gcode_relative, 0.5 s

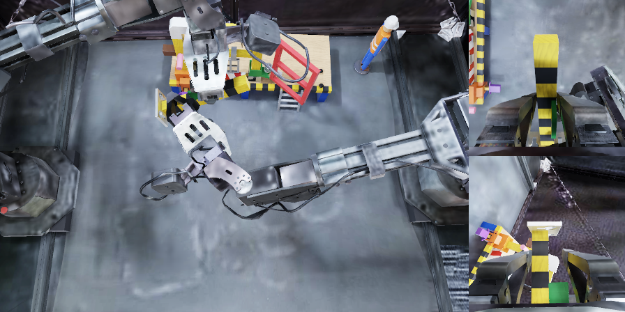R 100 111 241, 78 55 -30, 13 33 94, 36. L 114 52 255, -15 -9 -98, -98 -7 16, 19. Camera -177 20 787, 31 -1 -95, -3 -100 0

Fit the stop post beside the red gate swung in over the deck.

T1 G91 G1 X-0.1 Y0.3 Z-0.4 A0.0 B0.0 C0.0 S36.2
T2 G91 G1 X0.0 Y0.0 Z0.0 A0.0 B0.0 C0.0 S0.0
